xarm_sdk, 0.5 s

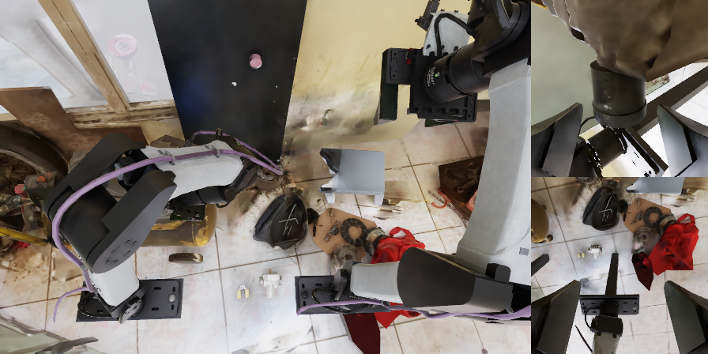R 271 -278 769, 42 0 -91, -2 -100 -1, 87. L 177 177 533, 12 79 -61, 4 -61 -79, 78. Camera -7 -7 1179, 38 -7 -92, -2 -100 7
right.set_servo_cartesian([271.5, -278.2, 769.0, -179.3, -25.1, -1.5])
right.set_gripper_position(850)
left.set_servo_cartesian([177.2, 176.6, 533.4, -127.6, -6.1, -4.1])
left.set_gripper_position(764)

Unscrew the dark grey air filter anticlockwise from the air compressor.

left.set_servo_cartesian([178.2, 182.3, 529.4, -127.1, -6.7, -3.6])
left.set_gripper_position(763)
